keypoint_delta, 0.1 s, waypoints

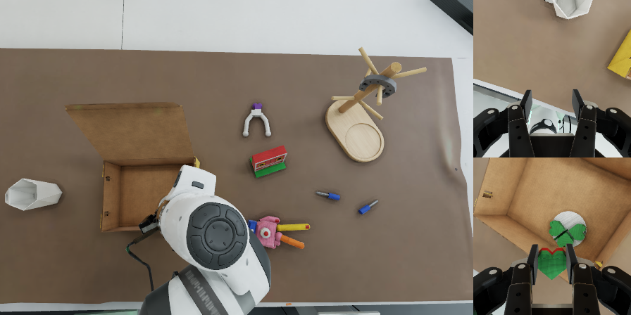R -152 585 -35, -41 91 3, 80 35 48, 31. L -529 512 -149, 6 100 0, 91 -5 42, 55. Camera 751, 2 99 15, 100 -2 0

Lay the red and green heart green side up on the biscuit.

R419514530611539512565505480 L497496494488504504479495501
